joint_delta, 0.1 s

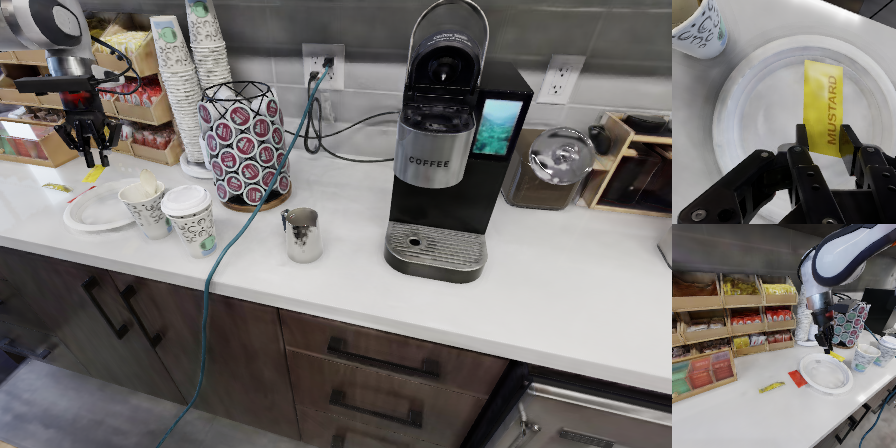R joints 7 38 13 -85 -11 101 -1, 583 174 126, -34 -17 -93, -41 91 -2, 29. Camera 78 -567 478, 76 24 -61, 29 -96 0

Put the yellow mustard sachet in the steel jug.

R433323506346535518428471
